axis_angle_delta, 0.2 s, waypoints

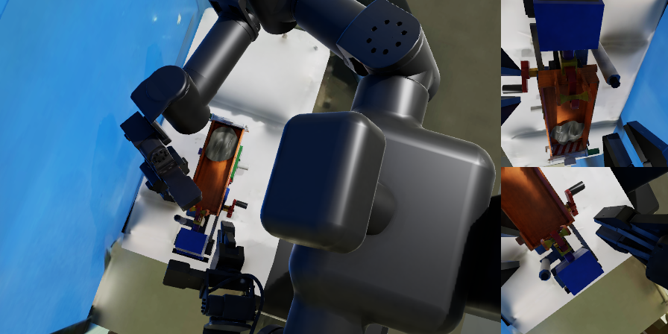R 319 23 185, -21 26 -94, 56 82 10, 24. L 194 70 133, 30 -66 -69, -7 -73 68, 21. Camera 124 99 1150, 6 -18 -98, -95 -32 0

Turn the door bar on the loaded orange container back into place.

right position: 0.8 -5.9 0.5; rotation: 0.35 -0.60 0.72 9.7; gripper: 2.5
left position: 1.4 1.3 1.8; rotation: -0.11 -0.99 0.00 2.9; gripper: 2.2
